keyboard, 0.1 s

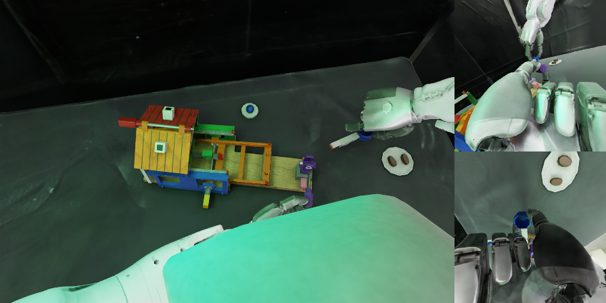R 327 716 382, 7 96 26, 93 3 -37, 34, tips -48 -73 199, -46 -118 200, -25 -78 97, -5 -81 92, 14 -86 82. L 169 707 207, 82 -37 43, 45 89 -10, 13, tips -43 83 192, -43 105 193, -27 76 99, -5 78 94, 13 84 84. Camera 799, 0 91 42, 100 0 0

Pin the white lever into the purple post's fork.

R> a2 r4 s3 e1 j1 x17 L> x13
